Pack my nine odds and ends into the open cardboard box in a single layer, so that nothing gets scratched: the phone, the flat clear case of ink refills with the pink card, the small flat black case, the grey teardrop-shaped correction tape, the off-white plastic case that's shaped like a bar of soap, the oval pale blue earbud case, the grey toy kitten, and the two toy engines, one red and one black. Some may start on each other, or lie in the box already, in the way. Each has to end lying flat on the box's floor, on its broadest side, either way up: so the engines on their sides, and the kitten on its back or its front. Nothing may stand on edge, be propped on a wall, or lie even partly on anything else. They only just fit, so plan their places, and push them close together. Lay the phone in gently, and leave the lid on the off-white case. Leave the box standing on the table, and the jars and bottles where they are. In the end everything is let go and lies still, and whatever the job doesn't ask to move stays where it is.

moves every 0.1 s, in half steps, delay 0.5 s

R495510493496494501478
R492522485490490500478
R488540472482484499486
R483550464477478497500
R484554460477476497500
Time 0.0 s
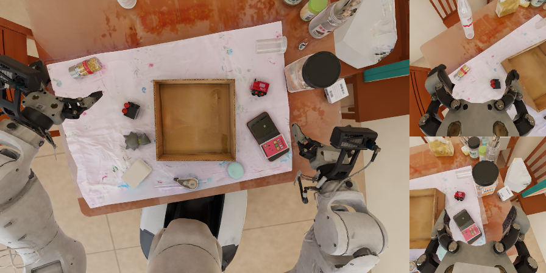C597 R573634245502557582600502496121e567630122 L427629271534559573590504456120e408623152

R484554462477478495500
R484556462477478493500
R480556461477476493500e552482496
R482554460477474493500e558478497
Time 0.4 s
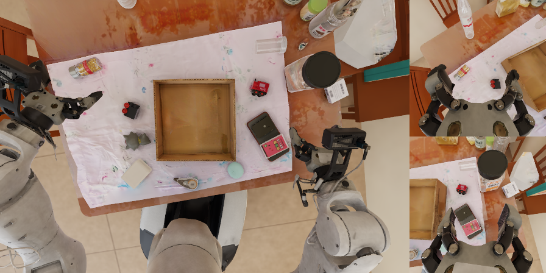C597 R569640242494564577600502506099e569630122 L427629271534559573590504456120e408623152

R486552462478476491500
R491532479487486494500
R489526483489488496500e535484507
R491524483489488494500e544478508
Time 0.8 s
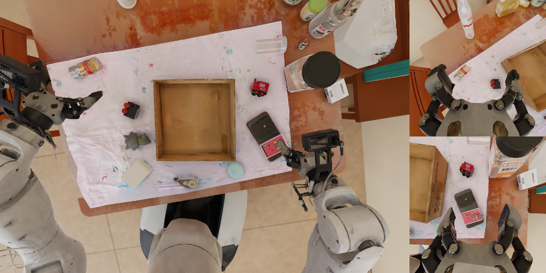C597 R565651233483576562597501524099e575628120 L427629271534559573590504456120e408623152

R495524482491488493500
R494520485491490495500
R494516489493492497500
R495512493495494497500e533480507
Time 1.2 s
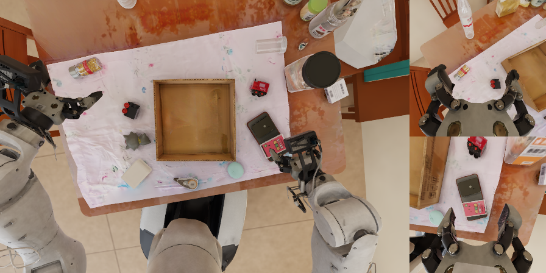C597 R561659228479584551593501536099e582625120 L427629271534559573590504456120e408623152

R497512492495494497500e540476508
R501512492495494495500
R499510492495494497500
R497510492496496499500e524484509
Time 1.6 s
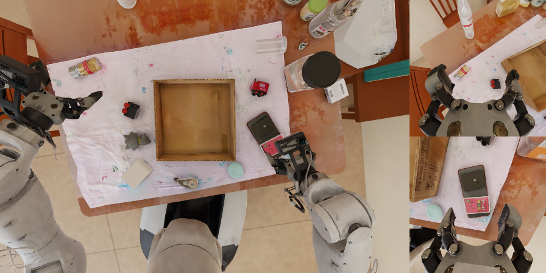C597 R560663225479587544590500543099e588622121 L427629271534559573590504456120e408623152

R499506496e523484507
R504502499
hold
hold
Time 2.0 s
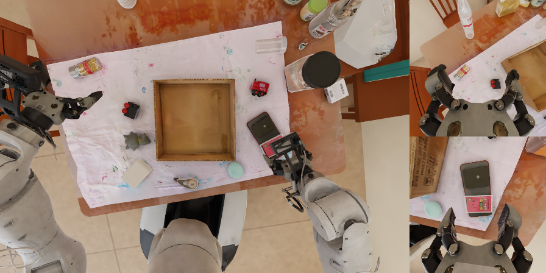C597 R559666223479589541589500546099e592619122 L427629271534559573590504456120e408623152

hold
R503528504500498498500
R505554507500496500500
R504542501
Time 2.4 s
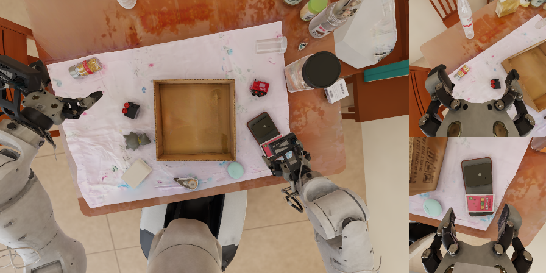C597 R559666222479589540588500547099e595618123 L427629271534559573590504456120e408623152

R502530498
R498532498e504496501
R497530496e506496501
R502518498
R502504500500500498460
R500502500500500498460
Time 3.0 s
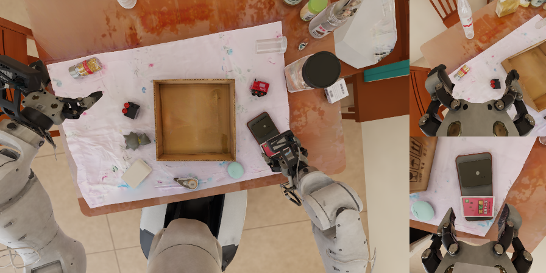C597 R560674224478589540587500548099e594618123 L427629271534559573590504456120e408623152

R500500500500498500460
R500500500500498500460
R500500500500500500460
R502500500500500500460
